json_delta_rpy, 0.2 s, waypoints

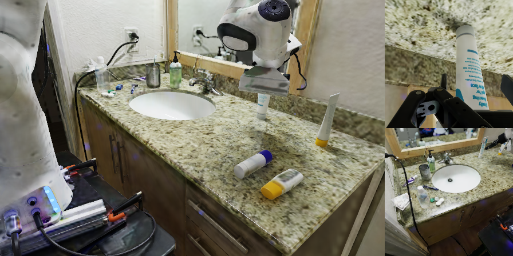R 688 -195 118, 63 29 -72, -38 92 4, 70. Camera -98 -579 373, 66 61 -43, 68 -73 2

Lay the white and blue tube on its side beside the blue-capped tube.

{"arm": {"position": {"x": -4.6, "y": -2.5, "z": -12.2}, "rotation": {"roll": -1.2, "pitch": -0.4, "yaw": -1.3}}}
